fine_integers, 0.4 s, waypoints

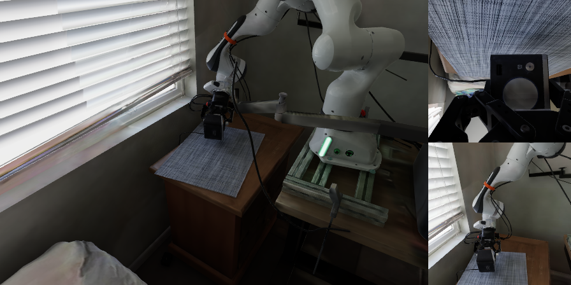R 467 -9 77, -25 79 -56, -95 -30 0, 77. Camera -48 865 685, 42 -71 -56, -86 -51 0
46712,-924,7693,-19146,13980,10165,7661

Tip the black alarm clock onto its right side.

47487,-414,5380,-17879,13129,11437,3698
